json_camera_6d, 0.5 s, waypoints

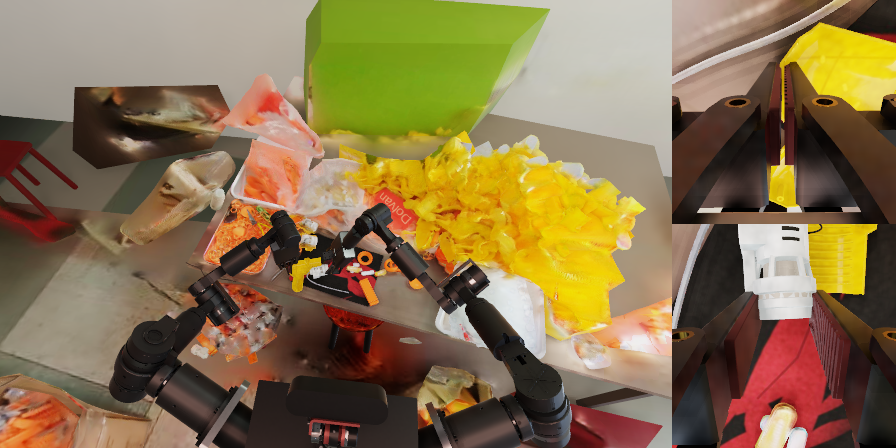R -31 165 1366, -32 45 84, -19 -89 41, 30. L -181 179 1396, -3 55 84, 91 -34 25, 1. Camera 1295, 2 -55 -84
{"right": {"position": [-0.031, 0.165, 1.366], "rotation": [-0.930, 0.026, -0.367, -0.187, -0.893, 0.410], "gripper": 0.030}, "left": {"position": [-0.181, 0.179, 1.396], "rotation": [-0.424, -0.765, 0.485, 0.905, -0.340, 0.255], "gripper": 0.001}}

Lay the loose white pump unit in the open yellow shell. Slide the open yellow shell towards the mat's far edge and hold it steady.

{"right": {"position": [-0.051, 0.142, 1.385], "rotation": [-0.941, -0.015, -0.338, -0.135, -0.899, 0.416], "gripper": 0.018}, "left": {"position": [-0.181, 0.179, 1.396], "rotation": [-0.424, -0.765, 0.485, 0.905, -0.340, 0.255], "gripper": 0.000}}
